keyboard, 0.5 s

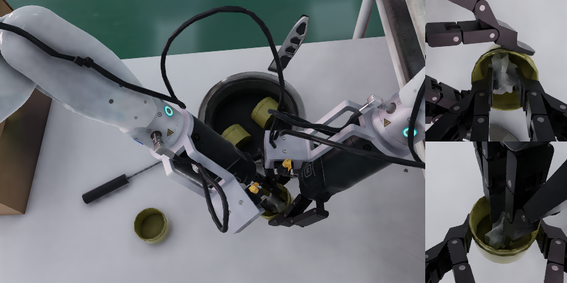R 11 609 187, -57 82 -10, 2 13 99, 61. L 11 600 191, 52 85 -12, -78 41 -48, 22. Camera 701, -14 88 46, 99 15 0

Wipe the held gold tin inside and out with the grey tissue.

R> x11 L> i22 e37 l5 x11
